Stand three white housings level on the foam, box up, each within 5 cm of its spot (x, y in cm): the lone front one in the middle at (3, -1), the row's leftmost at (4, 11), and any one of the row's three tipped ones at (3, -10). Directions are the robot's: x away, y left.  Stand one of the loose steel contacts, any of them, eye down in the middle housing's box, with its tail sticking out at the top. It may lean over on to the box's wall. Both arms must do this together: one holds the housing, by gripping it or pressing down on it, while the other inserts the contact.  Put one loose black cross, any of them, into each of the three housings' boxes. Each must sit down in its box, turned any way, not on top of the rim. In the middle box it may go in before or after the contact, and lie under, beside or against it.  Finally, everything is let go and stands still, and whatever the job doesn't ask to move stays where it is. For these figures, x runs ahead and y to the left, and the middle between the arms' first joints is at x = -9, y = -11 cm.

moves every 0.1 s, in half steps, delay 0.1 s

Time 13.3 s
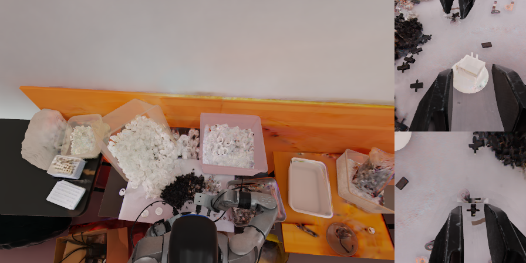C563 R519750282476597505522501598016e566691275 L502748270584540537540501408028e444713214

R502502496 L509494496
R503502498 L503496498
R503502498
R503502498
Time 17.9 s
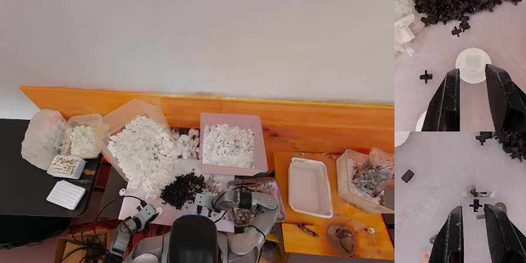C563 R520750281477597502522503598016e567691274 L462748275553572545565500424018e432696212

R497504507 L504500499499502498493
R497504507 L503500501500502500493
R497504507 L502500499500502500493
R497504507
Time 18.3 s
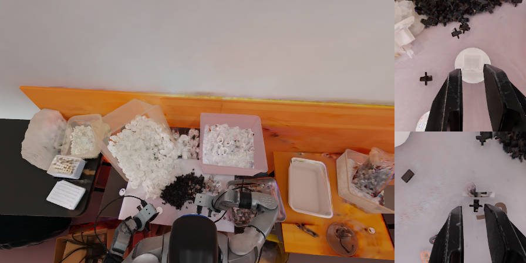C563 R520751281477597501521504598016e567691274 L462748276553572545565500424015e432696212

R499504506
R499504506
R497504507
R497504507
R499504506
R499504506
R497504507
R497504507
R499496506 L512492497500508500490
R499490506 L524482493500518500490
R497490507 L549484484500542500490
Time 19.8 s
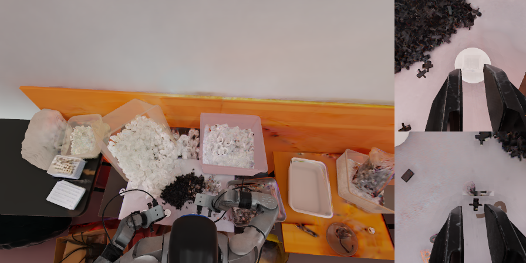C563 R520750281477597502522503597016e567691275 L472746273565572525536501407015e427696220

R497502509 L510510493499506498490
R497502509 L503502498
R497502509
R497502507
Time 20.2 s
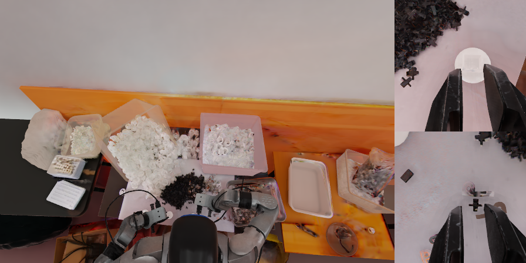C563 R520750281477597502522504598016e567691274 L474748271566572522532500405015e427697221

R494502506
R494502506
R497502507
R497502507
R494502506
R497502507
R497502507e501490504
R494502506
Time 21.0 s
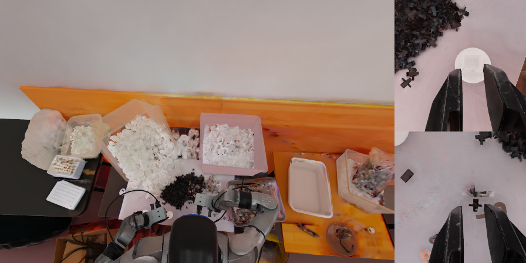C563 R520750281477597501521504598016e567691275 L474748271566571522532500405015e427697221

R496502505
R496502505
R496502505
R496502505
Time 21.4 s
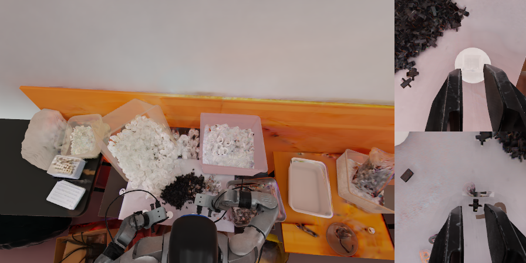C563 R520751281477597502521503598016e567690275 L474748271566571522532500405015e427697221

R494498506
R494494506
R494494506
R496494508
R496496508
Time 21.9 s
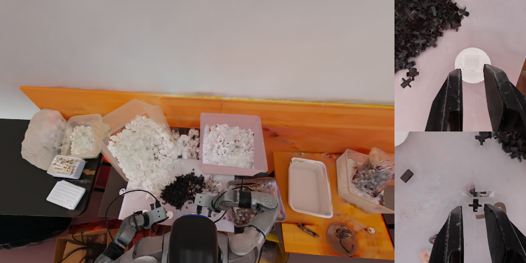C563 R520750281477597502522503598016e567690275 L474748271566571522532500405015e427697221

R497496509
R497498509
R497498509
R496500508
R496500508
R496502508
R494502506
R494502506
R496502508
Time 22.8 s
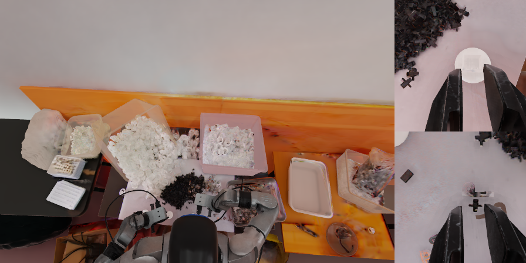C563 R520750281477597502522503598016e567690275 L474748271566571522532500405015e427697221

R497502507
R496502505
R494502506
R494502506
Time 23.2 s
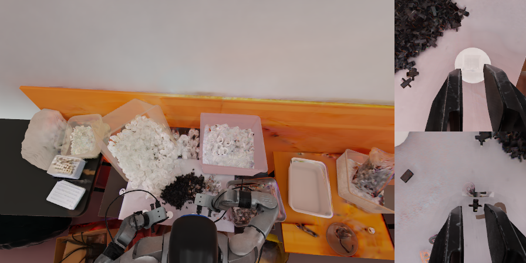C563 R520750281477597501522504598016e567690275 L474748271566571522532500405015e427697221

R494502506
R496502505
R497502507
R494502506
R494502506
R496502505
R497502507
R494496506
R494492506
R496488505
R496484508
R496484508
R497488509
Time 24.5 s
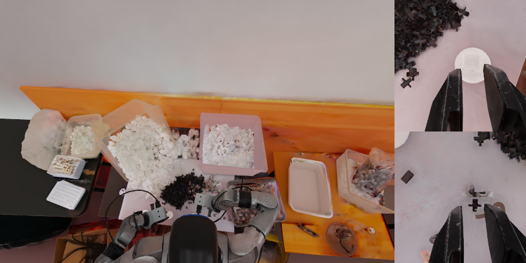C563 R520750281477597502522503597016e567690275 L474748271566571522532500405015e427697221

R498490508
R497492509
R498492511
R497492509
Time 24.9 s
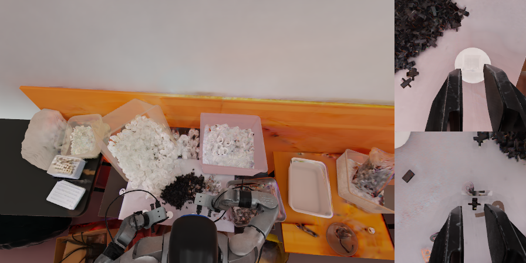C563 R520749281477597502522503597016e567690275 L474748271566571522532500405015e427697221

R496494505
hold
hold
hold
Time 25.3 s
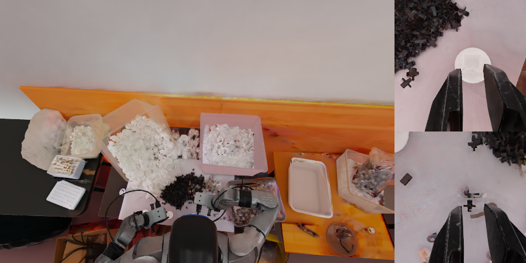C563 R519748282477597503522502597016e566689276 L474748271566571522532500405015e427697221

hold
R503502498
R505506497
R503508498
R502510499
R501508502
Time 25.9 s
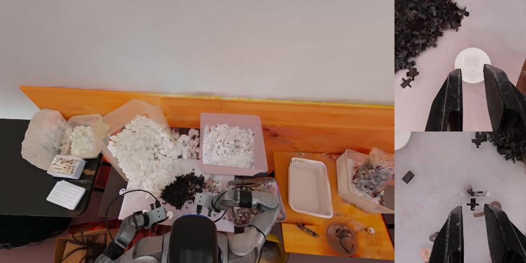C563 R520749281477597503522502597016e567689275 L474748271566571522532500405015e427697221

R501510502
R501508502
R501508502
R499506503
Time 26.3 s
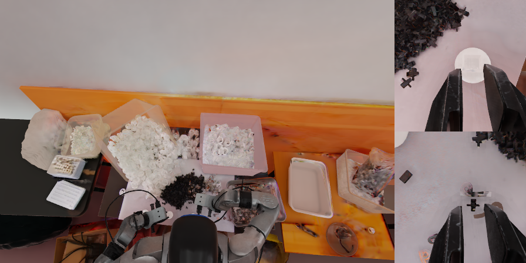C563 R520750281477597503522502598016e567689275 L474748271566571522532500405015e427697221

R499506503
R498504501
R500504500
hold
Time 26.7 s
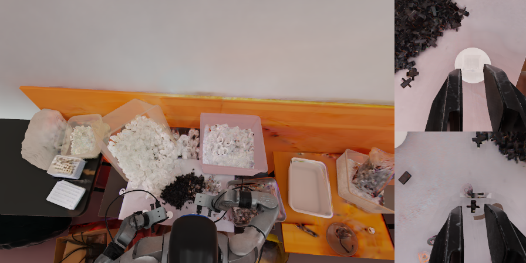C563 R520750281477597503522502598016e567690275 L474748271566571522532500405015e427697221

hold
hold
R501502502500500500491
R501500502500500500491
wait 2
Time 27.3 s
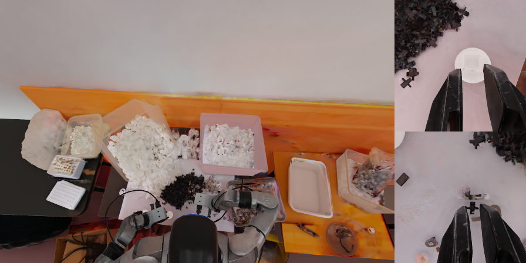C563 R520750282476597504522501598009e567690275 L474748271566571522532500405015e427697221

R502498496
R502496496
R502492499
R501490497
R493476493502498511500
R484464491506496523500
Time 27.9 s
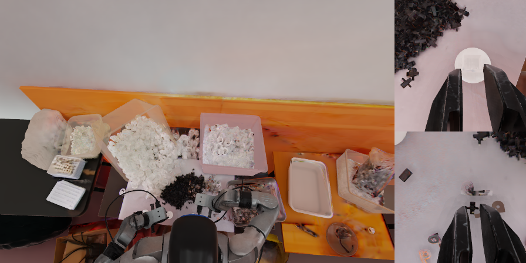C563 R520750281477597503522502598009e568689274 L474748271566571522532500405015e427697221

R463464474511490553500
R444468460517484575500
R430468453523478591500
R420462453524474597500
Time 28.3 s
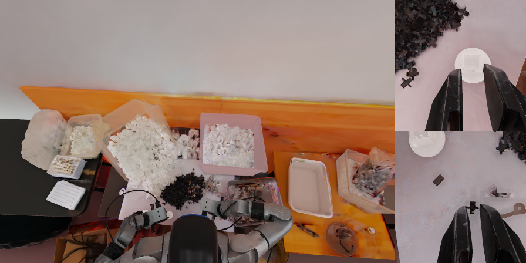C563 R517747275450586505521506598009e577689263 L474748271566571522532500405015e427697221

R435464464522478579500
R456472474518482558500
R475480488511488531500
R487488492506494516500
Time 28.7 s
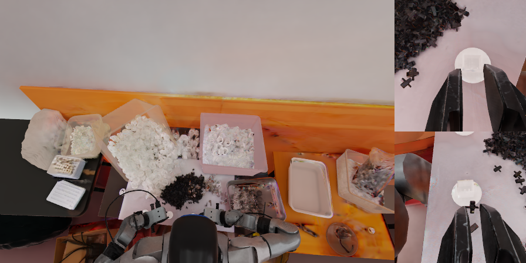C563 R508743269418557506510503599009e581691251 L474748271566571522532500405015e427697221

R494492494502498506500
R494494494
R497496495
R497496495
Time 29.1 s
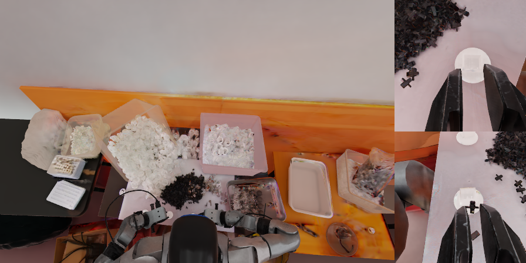C563 R507743269416554506508502600009e581692251 L474748271566571522532500405015e427697221

R497496495
R498496497
R498498497
hold
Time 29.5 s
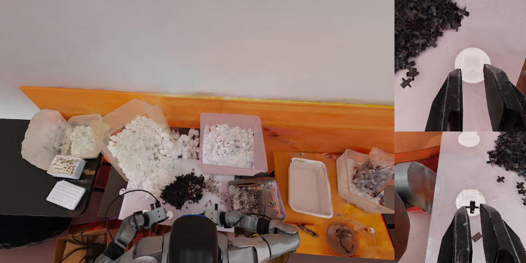C563 R506742268415553506508502600009e581692251 L474748271566571522532500405015e427697221

hold
hold
R484500501
R468502502
R469510504
